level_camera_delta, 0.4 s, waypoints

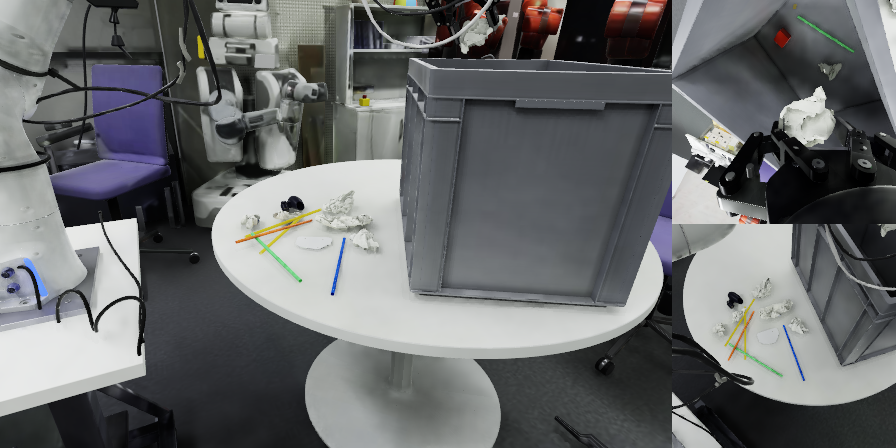R 267 -23 841, 49 86 12, -68 29 67, 64. Camera 458, 0 41 91, 100 0 0

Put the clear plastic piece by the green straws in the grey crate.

R499501500500500500523
